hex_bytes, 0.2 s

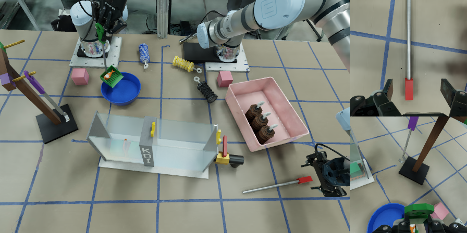R -229 459 582, -46 80 -39, -82 -23 52, 23. L 532 681 157, -7 99 9, -20 -10 97, 74. Camera 796, 6 87 50, 100 -7 0

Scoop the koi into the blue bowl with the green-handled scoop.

7B26467E870987571FFEA800800800800800800268
